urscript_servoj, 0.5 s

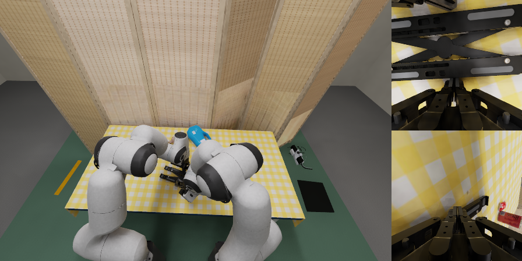R joints 31 19 4 -146 146 147 52, 372 60 29, 36 64 -68, 28 62 73, 1. L joints -11 28 -12 -125 3 149 135, 488 23 22, -10 -4 -99, 42 91 -8, 1. Camera -110 -36 1064, 68 -1 -73, 1 -100 2
servoj([0.5406, 0.3370, 0.0647, -2.5431, 2.5461, 2.5570, 0.9095]) # right
rq_move(252) # right
servoj([-0.1923, 0.4972, -0.2141, -2.1853, 0.0560, 2.5971, 2.3583]) # left
rq_move(251) # left

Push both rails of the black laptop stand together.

servoj([0.5021, 0.3446, 0.0467, -2.5300, 2.4509, 2.5512, 0.9598]) # right
rq_move(255) # right
servoj([-0.1575, 0.4106, -0.2505, -2.3310, 0.0282, 2.6678, 2.3827]) # left
rq_move(255) # left
